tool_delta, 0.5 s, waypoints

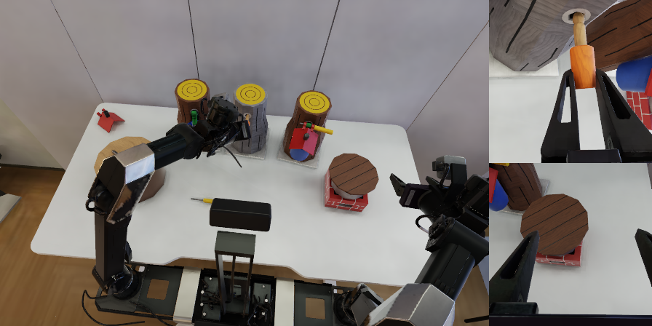R 401 583 346, 2 48 88, 100 7 -5, 83. L 16 669 561, 49 57 66, 85 -49 -21, 19. Camera 865, 2 83 55, 100 -3 0

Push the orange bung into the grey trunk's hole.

R500500500500500500501 L510497512501499500481
